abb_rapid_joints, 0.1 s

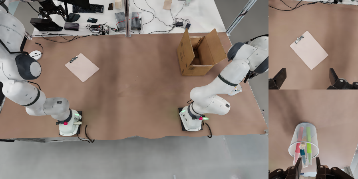R joints -35 29 -20 -102 -15 103 -39, 241 -1011 157, -57 10 -81, -17 -99 0, 33. L joints 2 1 -8 -83 0 89 -11, 572 483 541, 10 -2 -99, 9 -100 3, 88. Camera -285 -8 1211, 41 -3 -91, -4 -100 1
T_ROB_R: MoveAbsJ [-34.9,28.7,-20.3,-101.9,-14.7,102.6,-38.6], vmax, fine, tool0;
T_ROB_R: g_MoveTo 32.6;
T_ROB_L: MoveAbsJ [2.5,0.8,-8.1,-82.6,0.4,89.2,-10.5], vmax, fine, tool0;
T_ROB_L: g_MoveTo 88.2;

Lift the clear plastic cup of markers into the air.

T_ROB_R: MoveAbsJ [-35.1,27.9,-20.3,-102.7,-15.0,103.3,-39.1], vmax, fine, tool0;
T_ROB_R: g_MoveTo 33.3;
